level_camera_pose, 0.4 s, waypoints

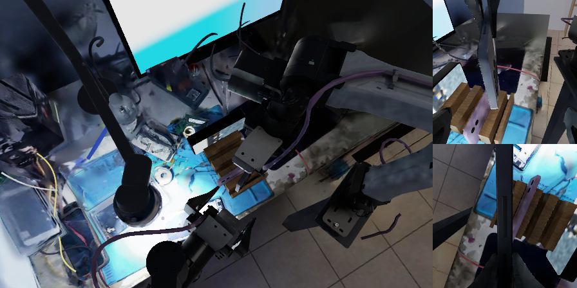R 95 557 189, -14 97 -21, -81 1 59, 8. L 32 583 79, 62 24 74, 76 5 -65, 89. Camera 762, 0 94 35, 100 0 0
R524639297486597479419501559008 L508646270562524574576505435089

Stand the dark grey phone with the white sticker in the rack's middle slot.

R519641301483597482429501571000 L506654266557559557565510425090
